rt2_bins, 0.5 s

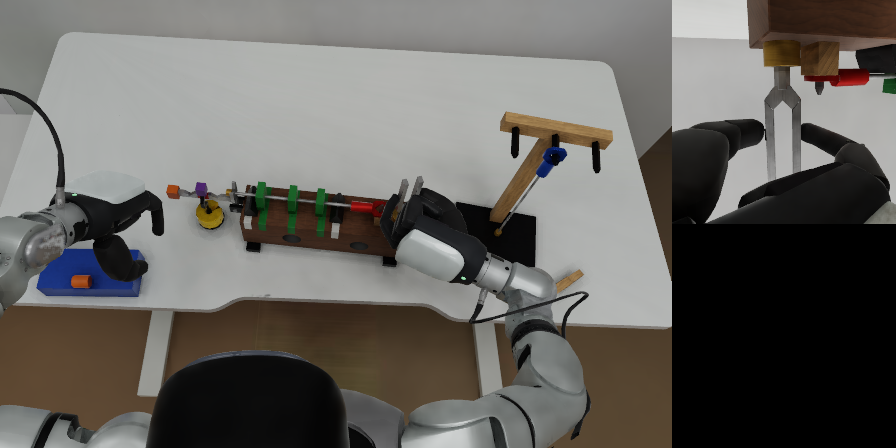R 376 -181 161, 96 20 -17, -20 98 2, 29, tips -10 88 192, -11 134 194, -17 98 120, -37 101 116, -58 102 120. L 313 205 144, -7 -19 -98, 95 -30 -1, 46, tips -6 73 201, -4 134 205, 5 92 125, 26 97 121, 46 100 126. Camera -22 -13 868, 45 -7 -89, -5 -100 5

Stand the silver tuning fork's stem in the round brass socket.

0 128 129 128 128 126 129 133 128 125 129 127 132 130 128 128 128 128 128 128 128 128 128 128 128 128 128 128 128 130 128 127 128 128 128 128 128 128 128 128 128 128 128 128 128
